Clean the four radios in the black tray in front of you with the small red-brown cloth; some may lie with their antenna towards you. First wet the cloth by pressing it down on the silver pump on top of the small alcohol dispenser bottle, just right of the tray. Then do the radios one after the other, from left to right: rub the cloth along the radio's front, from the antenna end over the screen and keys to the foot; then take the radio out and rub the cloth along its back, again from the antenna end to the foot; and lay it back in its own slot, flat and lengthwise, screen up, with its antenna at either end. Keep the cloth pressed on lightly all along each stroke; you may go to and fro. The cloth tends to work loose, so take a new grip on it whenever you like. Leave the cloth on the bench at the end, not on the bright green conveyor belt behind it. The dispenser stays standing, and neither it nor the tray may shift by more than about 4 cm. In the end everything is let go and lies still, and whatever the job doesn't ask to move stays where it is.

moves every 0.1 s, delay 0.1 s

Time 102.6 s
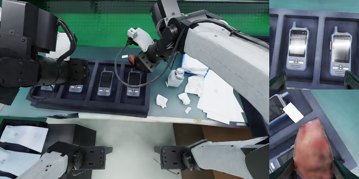C566 R502603321454586522558510581042 L454587303496586550600504501072

R487532507496505498490 L503506498498505497500
R497536503496504498490 L503505498499503497500
R504538498495503497490 L503505498499502497500
R505536496495502497490 L502505498499501497500
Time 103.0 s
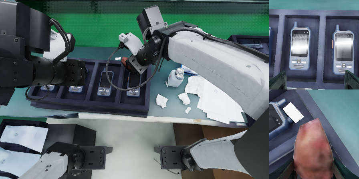C566 R498611323454586524560509580042 L454587303498587550600504497072

R505533496495501498490 L502504499499500497500
R505532496496501498490 L502504499499500497500
R503526486496501498490 L502504499499500497500
R503523475495501498490 L502504499499500497500
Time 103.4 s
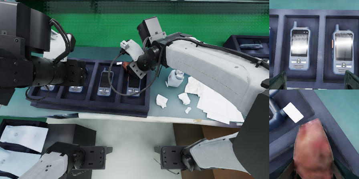C566 R498615322454585526560508579042 L454587303498587550600504497072

R502523466493501497490 L502504499499500497500
R501524458491501496490 L501504499
R500524453490500496490 L501503499
R500525453489501496490
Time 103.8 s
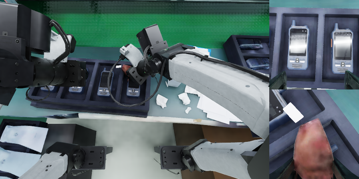C566 R497615315454583530560505580042 L454588302500587549600502497072

R501525453489501497490
R501525453489501497490
R501525452488501496490
R502526452488501496490
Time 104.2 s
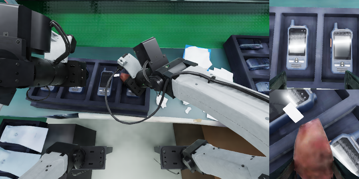C566 R496615305453583531560505580042 L455588302500587549600502496072

R503526452488501496490
R503526452488501496490
R504526462488501495490
R506526473488501495490
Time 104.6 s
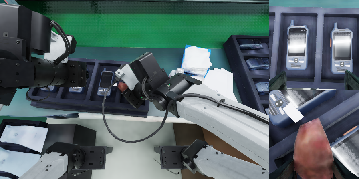C566 R494614296452582531560505580042 L455588302500587549600502496072

R507526480488500495490
R507525481489500495490
R507526480489500495490
R507525481489500495490
